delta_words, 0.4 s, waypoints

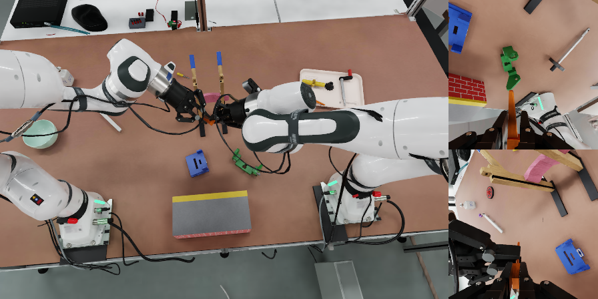R -42 754 465, -68 70 24, 66 72 -23, 12. L -76 778 482, 68 69 -25, 59 -32 74, 20. Camera 1050, -1 91 42, 100 1 0

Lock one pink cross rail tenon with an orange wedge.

R right 0 tipaway 0 close 12 L left 36 up 38 away 10 tipaway 0
